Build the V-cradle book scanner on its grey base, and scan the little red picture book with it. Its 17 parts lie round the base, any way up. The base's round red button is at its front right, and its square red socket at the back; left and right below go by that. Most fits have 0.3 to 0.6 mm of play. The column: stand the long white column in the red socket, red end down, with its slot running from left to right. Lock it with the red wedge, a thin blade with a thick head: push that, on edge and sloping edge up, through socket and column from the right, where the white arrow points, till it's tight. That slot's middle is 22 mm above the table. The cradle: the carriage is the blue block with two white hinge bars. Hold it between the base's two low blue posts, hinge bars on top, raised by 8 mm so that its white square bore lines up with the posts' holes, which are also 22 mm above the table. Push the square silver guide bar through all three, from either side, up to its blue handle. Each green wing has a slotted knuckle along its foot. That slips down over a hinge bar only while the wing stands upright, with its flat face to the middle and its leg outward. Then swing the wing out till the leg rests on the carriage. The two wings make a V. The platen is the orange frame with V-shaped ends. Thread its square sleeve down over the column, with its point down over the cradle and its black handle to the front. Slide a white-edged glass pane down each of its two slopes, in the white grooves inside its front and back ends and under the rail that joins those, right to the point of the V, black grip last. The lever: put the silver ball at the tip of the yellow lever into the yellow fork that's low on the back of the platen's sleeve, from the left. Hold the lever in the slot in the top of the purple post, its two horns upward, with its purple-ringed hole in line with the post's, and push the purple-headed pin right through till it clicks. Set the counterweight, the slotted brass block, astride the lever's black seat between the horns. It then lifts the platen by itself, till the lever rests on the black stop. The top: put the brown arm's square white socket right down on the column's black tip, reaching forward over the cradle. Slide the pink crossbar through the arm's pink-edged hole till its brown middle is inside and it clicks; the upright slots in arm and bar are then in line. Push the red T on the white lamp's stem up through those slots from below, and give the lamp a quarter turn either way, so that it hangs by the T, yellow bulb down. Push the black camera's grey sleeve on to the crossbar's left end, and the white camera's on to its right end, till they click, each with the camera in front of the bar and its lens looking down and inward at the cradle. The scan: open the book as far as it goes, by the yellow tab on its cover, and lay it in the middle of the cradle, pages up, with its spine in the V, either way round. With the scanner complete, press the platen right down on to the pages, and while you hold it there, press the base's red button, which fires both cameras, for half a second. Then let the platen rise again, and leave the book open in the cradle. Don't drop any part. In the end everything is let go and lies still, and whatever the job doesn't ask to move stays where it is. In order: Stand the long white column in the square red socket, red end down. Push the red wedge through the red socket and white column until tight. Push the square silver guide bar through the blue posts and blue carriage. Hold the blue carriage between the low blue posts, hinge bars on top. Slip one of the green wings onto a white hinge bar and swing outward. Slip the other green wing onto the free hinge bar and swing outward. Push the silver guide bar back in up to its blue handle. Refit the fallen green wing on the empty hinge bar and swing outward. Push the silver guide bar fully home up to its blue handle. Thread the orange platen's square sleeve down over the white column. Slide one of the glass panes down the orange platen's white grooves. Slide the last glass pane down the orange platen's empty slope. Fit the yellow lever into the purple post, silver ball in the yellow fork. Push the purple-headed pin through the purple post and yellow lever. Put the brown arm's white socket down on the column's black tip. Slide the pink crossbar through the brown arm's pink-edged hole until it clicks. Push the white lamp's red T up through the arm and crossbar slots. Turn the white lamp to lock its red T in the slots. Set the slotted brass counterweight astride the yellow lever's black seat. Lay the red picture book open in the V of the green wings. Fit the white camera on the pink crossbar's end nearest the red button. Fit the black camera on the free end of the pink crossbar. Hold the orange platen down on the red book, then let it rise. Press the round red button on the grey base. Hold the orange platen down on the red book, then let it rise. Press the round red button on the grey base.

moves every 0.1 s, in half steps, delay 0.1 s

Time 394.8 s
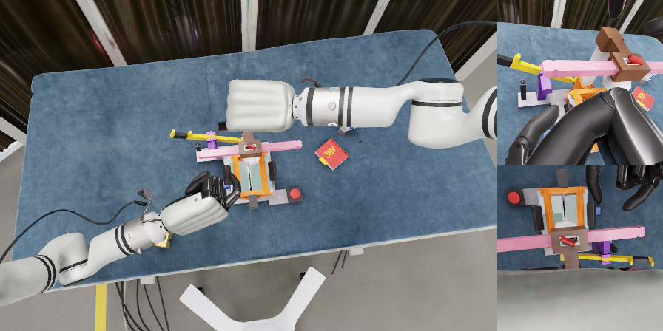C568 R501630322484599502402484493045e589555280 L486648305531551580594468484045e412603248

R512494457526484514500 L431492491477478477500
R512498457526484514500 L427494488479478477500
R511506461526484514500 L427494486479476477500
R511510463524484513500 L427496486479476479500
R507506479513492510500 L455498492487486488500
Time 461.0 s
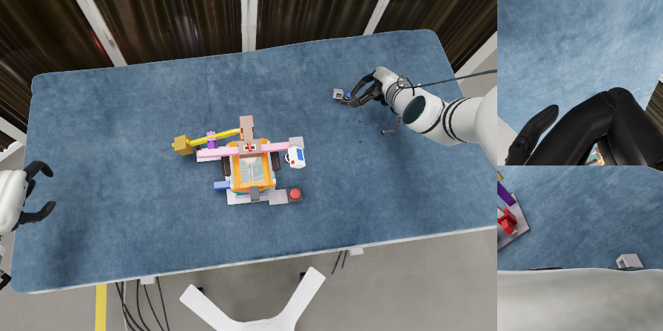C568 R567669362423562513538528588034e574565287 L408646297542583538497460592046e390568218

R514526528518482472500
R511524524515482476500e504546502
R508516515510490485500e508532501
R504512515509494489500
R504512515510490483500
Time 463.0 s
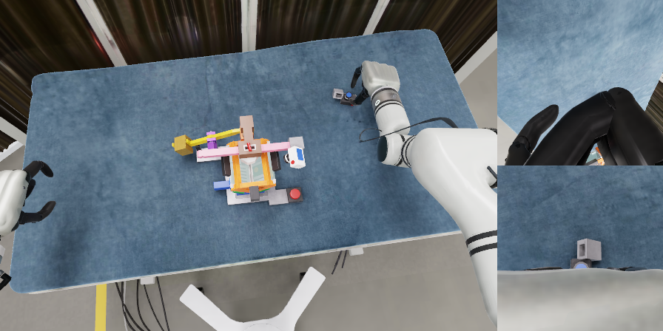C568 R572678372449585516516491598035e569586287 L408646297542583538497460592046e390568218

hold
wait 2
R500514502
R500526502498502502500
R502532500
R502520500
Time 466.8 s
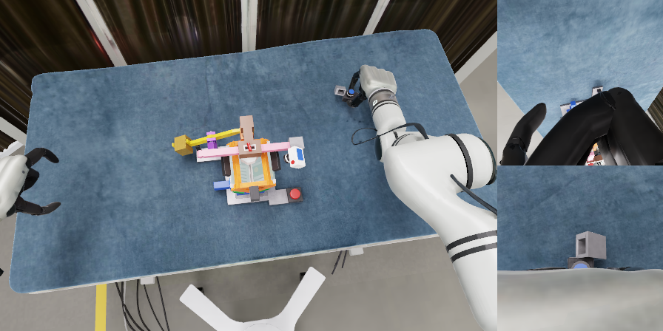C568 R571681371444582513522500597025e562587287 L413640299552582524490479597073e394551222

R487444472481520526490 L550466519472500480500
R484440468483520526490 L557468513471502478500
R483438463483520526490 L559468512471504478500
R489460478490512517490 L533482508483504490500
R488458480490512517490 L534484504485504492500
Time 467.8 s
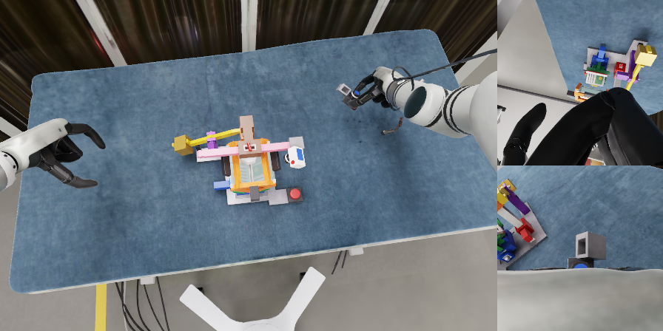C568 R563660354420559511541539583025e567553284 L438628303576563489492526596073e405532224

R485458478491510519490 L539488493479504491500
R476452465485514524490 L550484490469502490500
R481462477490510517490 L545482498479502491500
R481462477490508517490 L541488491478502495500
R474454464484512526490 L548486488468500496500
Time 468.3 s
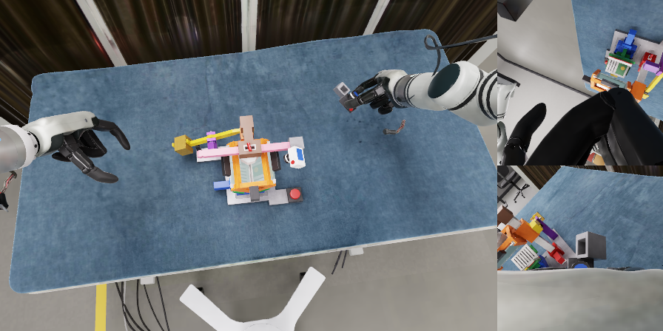C568 R557650347412546513540555574025e569543279 L448624302580554475497545589073e405535228

R483464478489510519490 L539488493478502497500
R483464478489510519490 L536492489476502499500
R472456464484512526490 L541492483466498500500
R481466477489506519490 L534490490478500499500
R481468479489506519490 L528498487478498501500
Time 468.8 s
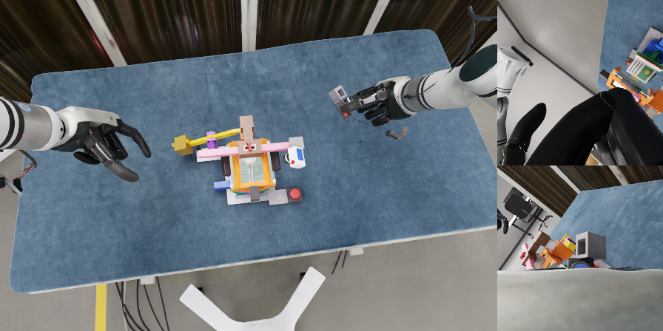C568 R551641338406530517534571562025e572537274 L459621299582545464498565576073e410536239

R472460470484512526490 L530502486467494502500
R467454461480512530490 L526500489478500499500
R465456461480510530490 L509500493492500499500
R464458465480510532490
R464460465480510532490
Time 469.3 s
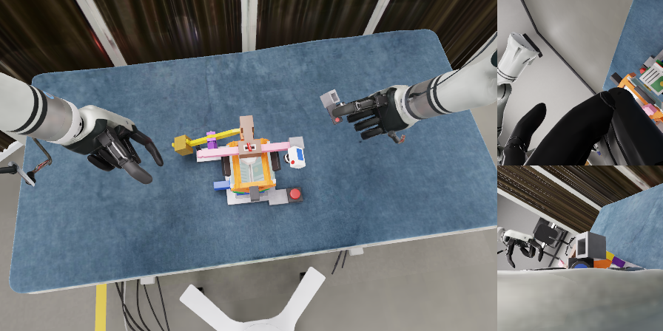C568 R543632329403510522519586547025e576533271 L463621297583539459496576564073e414538246

R464462467478510529490
R464464467478510531490
R462468467480508532490
R464470467478510529490
R462472467478508529490
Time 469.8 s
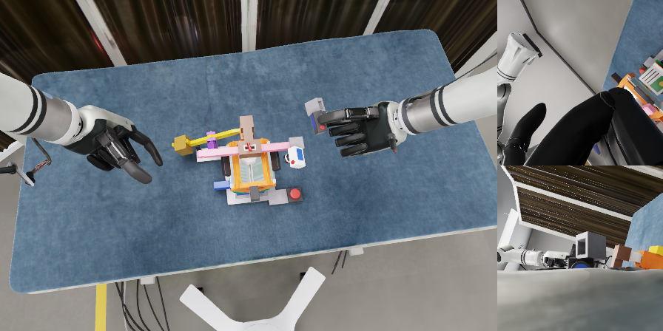C568 R533624320405489530497596527025e580534270 L463621297583539459496576564073e414538246

R462472469478508531490
R462476469476510531490
R458480466476508529490
R458484466476508529490
R458486468474508529490
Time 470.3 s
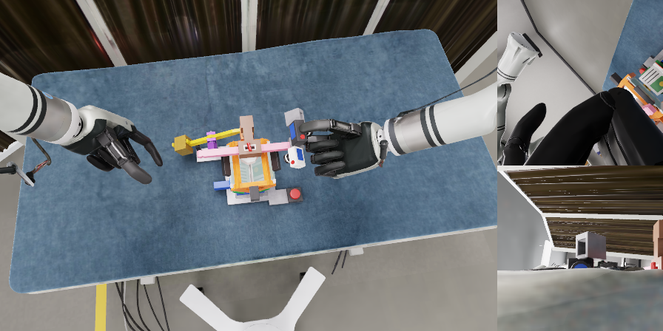C568 R522617312414471542472596509025e584537271 L463621297583539459496576564073e414538246

R458488468474508529490
R455490470474508529490
R455494470474508529490
R455494470474510529490
R455498470474510529490
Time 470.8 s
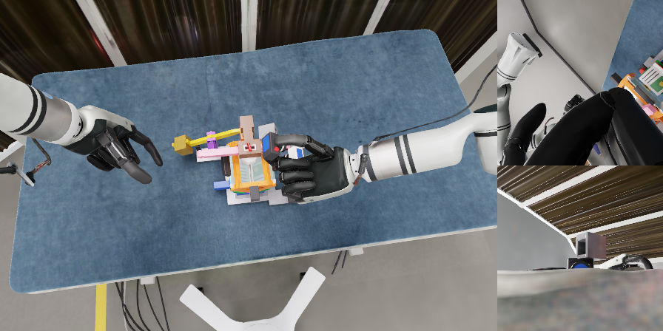C568 R510614304427461556448585491025e586544276 L463621297583539459496576564073e414538246

R455500470474510527490
R453504472472510527490
R453506472474510529490
R453508474474510529490
R453510474472512529490
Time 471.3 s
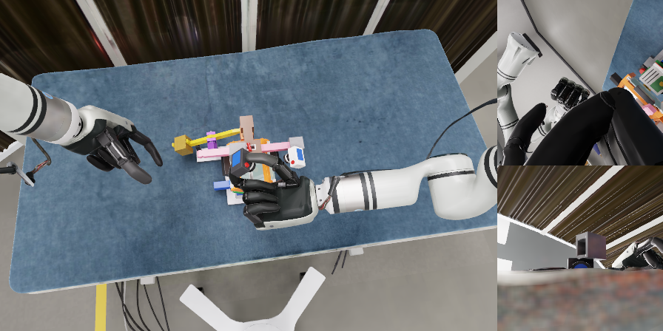C568 R498615297443458571428566480025e587559282 L463621297583539459496576564073e414538246

R453512476472512529490
R453516476472512529490
R454518478474514527490
R454520480472514527490
R458520484474514527490
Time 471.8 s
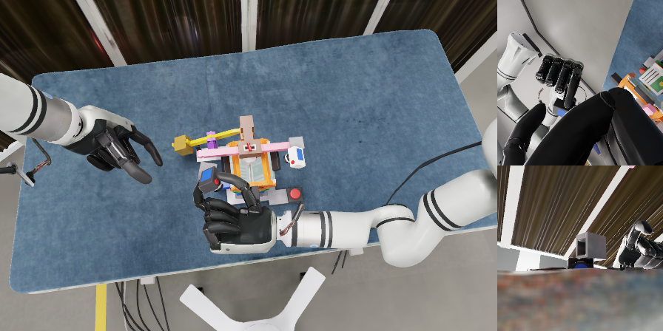C568 R486618292462464585412541478025e584583285 L463621297583539459496576564073e414538246

R465518489479512525490e479600479
R475514493484510518490
R480510497488510517490
R484508500488508517490
R486508500488508513490
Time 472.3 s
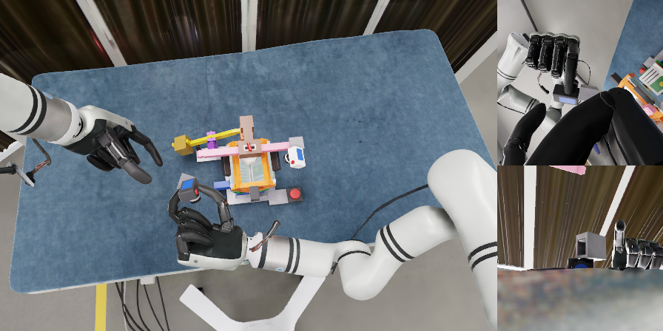C568 R479622289476473593404521481025e579603281 L463621297583539459496576564073e414538246

R488506500491508511490
R492504503493504509490
R493502507490506513490
R493498511488512517490
R491498509486512518490
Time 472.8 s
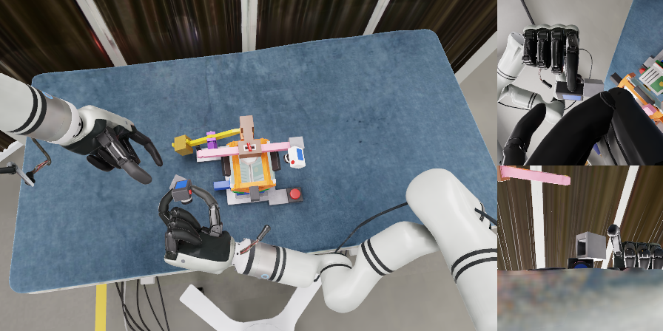C568 R476623290484479596401509486025e575611277 L463621297583539459496576564073e414538246

R495500505493506511490
hold
R501500504
hold
hold
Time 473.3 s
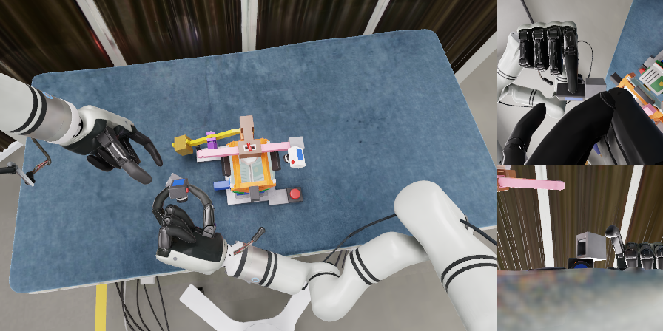C568 R475623290489483598401503489025e572616274 L463621297583539459496576564073e414538246

hold
L513508494504500502500
L524514487505500505500
L519510490
L513506496
L513506496
L515506494
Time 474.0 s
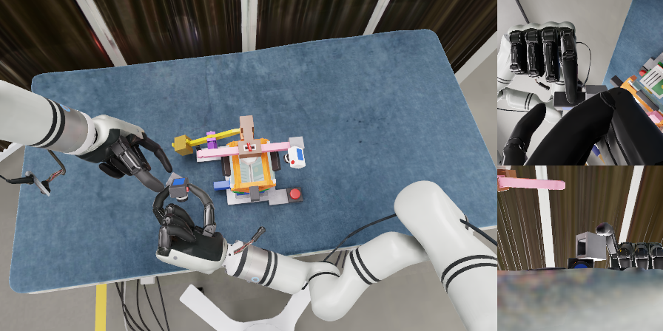C568 R475623291489483598401502489025e572616274 L467623295582541460494575566073e415536246

L513506496
L506504499
L504504499
L509506495
L511506493498500500500
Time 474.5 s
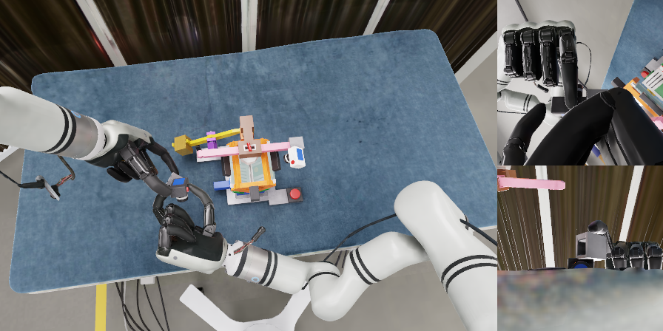C568 R475623291489483598401502489025e572616274 L470625293582541460494575566073e416535246

L506504499
hold
hold
hold
hold
L500500500500500500460
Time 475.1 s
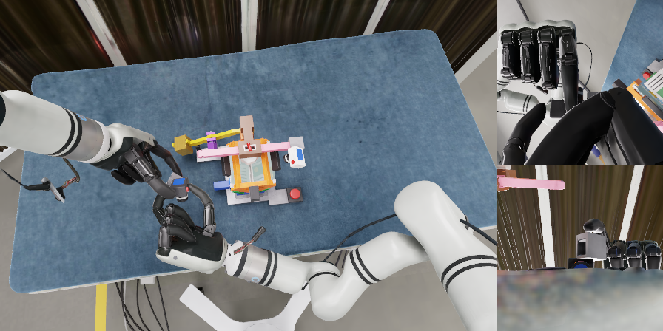C568 R475623291489483598401502489025e572616274 L471625293582541460494576565073e416535246

L500500500500500500460
L500500500500500500460
L500500500500500500460
L500500500500500500460
hold
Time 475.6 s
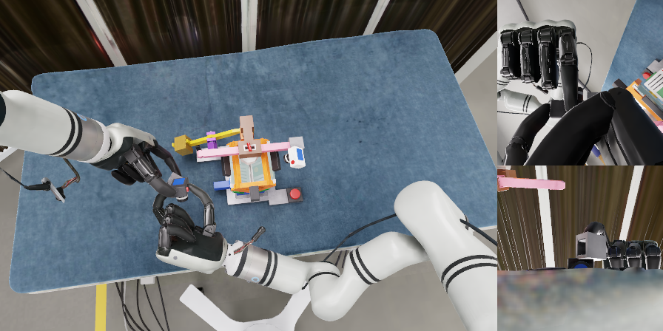C568 R475623291489483598401502489025e572616274 L471625293582541460494576565060e416535246

hold
hold
hold
R500500500500500500524
R500500500500500500524
R500500500500500500517
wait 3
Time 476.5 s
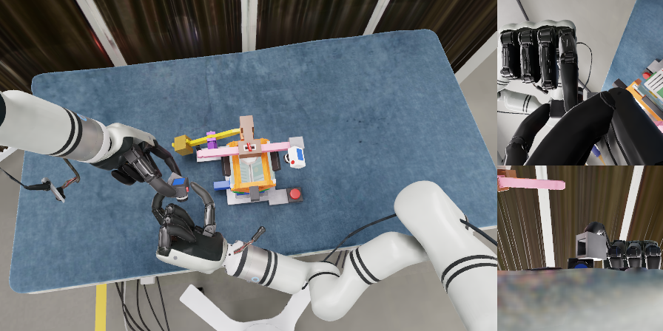C568 R475623291489483598401502489035e572616274 L471625293582541460494576565060e416535246

hold
R502510488
R503518476
R499516478
R500514484
R502514486
R502514484
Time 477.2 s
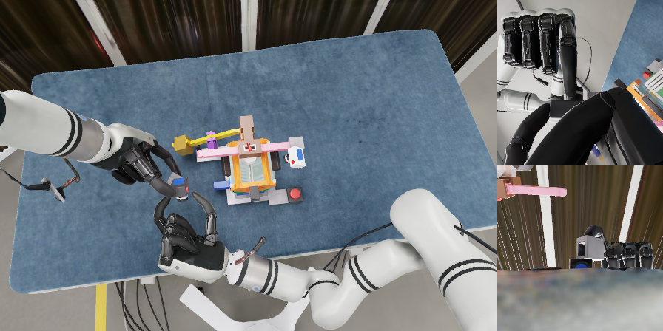C568 R475626287489482598401502489035e571619272 L471625293582541460494576565060e416535246

R502512486
R500512488
R500510488
R502510488
R501508492
